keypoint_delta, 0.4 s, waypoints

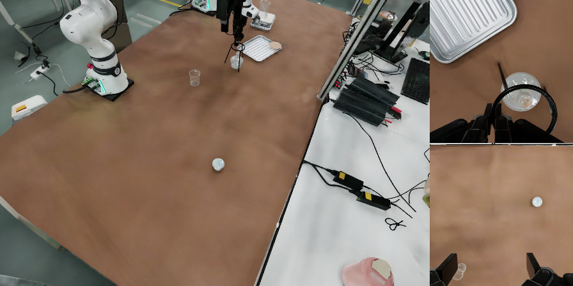R 76 371 710, 8 99 -6, -47 -1 -88, 88. L 175 745 1234, 0 100 0, 23 0 -97, 8. Camera 869, 6 82 58, 100 -7 0

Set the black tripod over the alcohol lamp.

R500500500498500496502500504 L501500497498500508501500493
